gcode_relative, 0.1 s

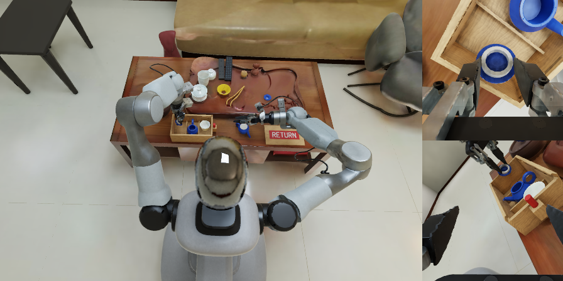R 497 -80 172, 3 98 -20, 69 -17 -70, 85. L 522 216 100, -2 3 -100, -82 -58 0, 32. Camera -157 22 1176, 47 1 -88, 4 -100 1

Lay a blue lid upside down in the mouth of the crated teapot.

T1 G91 G1 X1.2 Y-8.9 Z-5.8 A-3.8 B-1.6 C0.0 S85.1
T2 G91 G1 X-5.3 Y0.0 Z2.7 A-3.7 B-1.8 C-0.2 S22.4
